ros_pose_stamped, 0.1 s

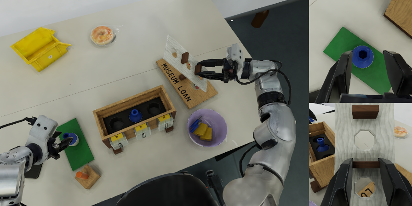R 360 -239 185, 49 85 -18, 87 -49 1, 32. L 326 209 97, 45 -46 -76, -71 -71 0, 38. Camera 82 8 688, 40 -14 -91, -34 -94 0
right_pose: {position: {x: 0.3602, y: -0.2392, z: 0.1847}, orientation: {x: -0.662, y: -0.389, z: -0.555, w: 0.319}}
right_gripper: {position: 0.0316}
left_pose: {position: {x: 0.3265, y: 0.2090, z: 0.0967}, orientation: {x: 0.868, y: -0.360, z: 0.316, w: 0.133}}
left_gripper: {position: 0.0379}

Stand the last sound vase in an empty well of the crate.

right_pose: {position: {x: 0.3602, y: -0.2391, z: 0.1848}, orientation: {x: -0.662, y: -0.390, z: -0.555, w: 0.320}}
right_gripper: {position: 0.0000}
left_pose: {position: {x: 0.3273, y: 0.2161, z: 0.0963}, orientation: {x: 0.870, y: -0.352, z: 0.320, w: 0.128}}
left_gripper: {position: 0.0380}
